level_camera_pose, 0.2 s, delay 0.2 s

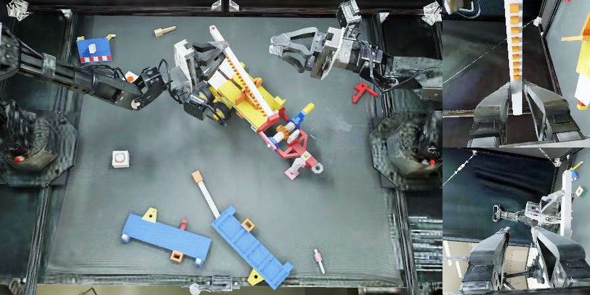R 106 659 456, -96 -1 28, 3 99 15, 31. L 8 768 520, 87 2 50, 2 100 -7, 16. Camera 993, 0 93 35, 100 0 0
R526665364404499528503599515031 L502692380587502550502600493016

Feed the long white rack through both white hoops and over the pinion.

R527678360409504542505600503032 L502692380587502550502600493000
